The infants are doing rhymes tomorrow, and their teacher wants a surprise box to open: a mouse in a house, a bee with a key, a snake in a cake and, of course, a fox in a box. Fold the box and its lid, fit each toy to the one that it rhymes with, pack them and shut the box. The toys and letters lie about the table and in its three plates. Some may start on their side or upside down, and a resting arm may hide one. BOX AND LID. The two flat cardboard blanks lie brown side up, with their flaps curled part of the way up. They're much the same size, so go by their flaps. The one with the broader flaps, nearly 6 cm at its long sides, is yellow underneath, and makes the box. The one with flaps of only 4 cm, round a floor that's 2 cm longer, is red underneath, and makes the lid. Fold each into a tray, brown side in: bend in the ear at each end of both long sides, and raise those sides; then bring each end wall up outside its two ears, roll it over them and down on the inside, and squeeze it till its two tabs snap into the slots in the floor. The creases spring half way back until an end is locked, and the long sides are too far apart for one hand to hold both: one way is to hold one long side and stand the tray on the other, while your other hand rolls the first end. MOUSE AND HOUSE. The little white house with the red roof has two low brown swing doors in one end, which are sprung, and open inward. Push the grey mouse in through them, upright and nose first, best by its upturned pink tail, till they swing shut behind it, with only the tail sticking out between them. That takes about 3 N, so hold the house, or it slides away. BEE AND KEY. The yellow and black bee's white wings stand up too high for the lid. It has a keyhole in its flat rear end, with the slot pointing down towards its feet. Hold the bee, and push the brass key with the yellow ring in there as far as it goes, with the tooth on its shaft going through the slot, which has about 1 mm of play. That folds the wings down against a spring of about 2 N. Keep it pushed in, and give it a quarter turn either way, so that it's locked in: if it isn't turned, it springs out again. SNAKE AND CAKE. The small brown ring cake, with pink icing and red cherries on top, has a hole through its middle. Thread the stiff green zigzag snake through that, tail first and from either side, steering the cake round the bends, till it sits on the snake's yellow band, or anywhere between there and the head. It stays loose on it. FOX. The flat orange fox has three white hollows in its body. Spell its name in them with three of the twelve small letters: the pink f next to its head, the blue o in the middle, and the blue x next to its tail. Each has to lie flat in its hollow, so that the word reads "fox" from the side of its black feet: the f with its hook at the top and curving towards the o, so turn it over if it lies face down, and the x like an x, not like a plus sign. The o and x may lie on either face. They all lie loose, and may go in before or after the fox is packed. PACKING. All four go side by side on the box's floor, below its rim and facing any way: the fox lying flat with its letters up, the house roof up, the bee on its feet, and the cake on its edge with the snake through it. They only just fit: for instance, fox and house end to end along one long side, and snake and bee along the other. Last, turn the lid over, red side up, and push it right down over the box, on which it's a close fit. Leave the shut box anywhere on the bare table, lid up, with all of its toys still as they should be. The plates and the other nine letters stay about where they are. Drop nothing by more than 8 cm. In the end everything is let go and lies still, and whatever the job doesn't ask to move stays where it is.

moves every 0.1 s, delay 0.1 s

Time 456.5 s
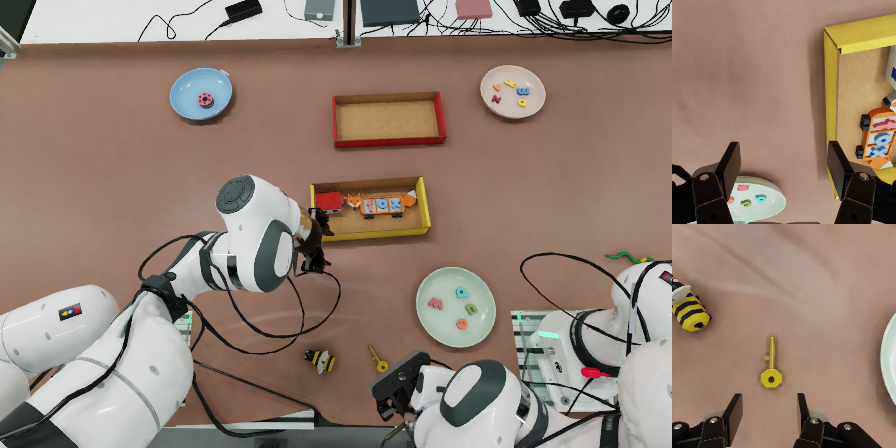C570 R528707238481594528584501554049e617562252 L492699309535594501510495599069e414579221

R496500499 L496497466501505503500
R497499499 L495496462501505503500
R499498500 L496496469501504503500e476493492
R500499500 L495496468501504503500e475494492
L495497466501505503500
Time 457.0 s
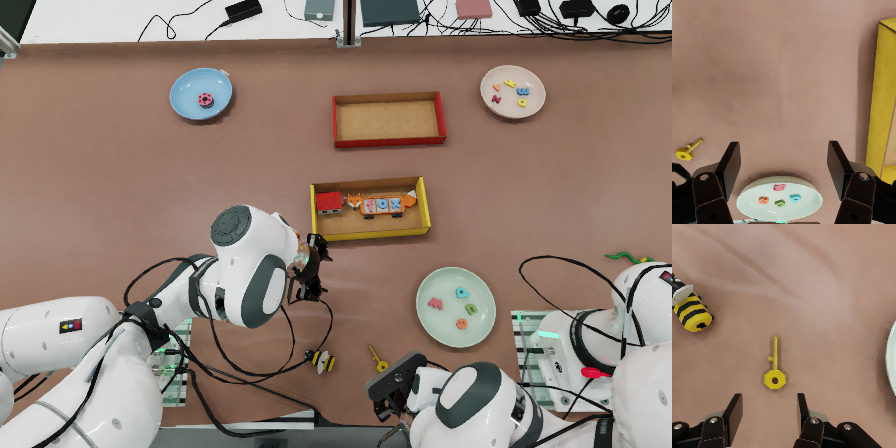C570 R526708238482594528584500554049e615563250 L491699292534594497517497599069e404578214

L495497461501505502500
L497497469501504502500
L495496468501504502500
L494495468502504502500
L492495464502505502500
